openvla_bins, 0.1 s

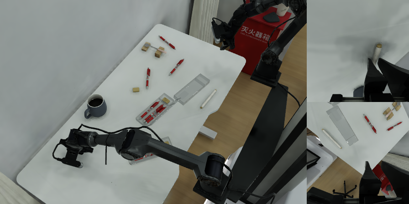R 330 -280 1444, -19 43 88, -22 -90 39, 38. L -345 214 1336, -23 34 91, -94 -31 -12, 23. Camera 1232, 0 -58 -82

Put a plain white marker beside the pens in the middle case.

128 128 128 128 128 128 96 129 128 129 128 128 128 61
